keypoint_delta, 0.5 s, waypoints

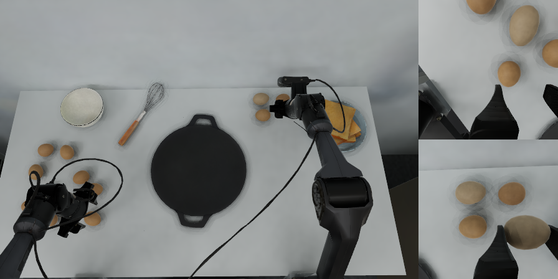R 236 916 456, 0 92 39, 100 0 -1, 54. L -351 905 137, 1 100 0, 38 0 93, 59. Camera 985, -1 93 36, 100 1 0

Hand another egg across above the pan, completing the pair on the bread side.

R499500502506499503496498505 L499506500498502502496499493
